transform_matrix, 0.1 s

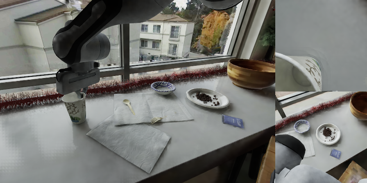R 714 210 106, -4 11 -99, 33 -94 -11, 3. Camera 169 423 405, 62 -63 -46, -70 -71 2
matrix: 0.942 0.334 -0.040 0.714 0.337 -0.936 0.106 0.210 -0.002 -0.113 -0.994 0.106; gripper: 0.003

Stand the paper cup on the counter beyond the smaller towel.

matrix: 0.942 0.334 -0.040 0.714 0.337 -0.936 0.106 0.211 -0.002 -0.113 -0.994 0.106; gripper: 0.043
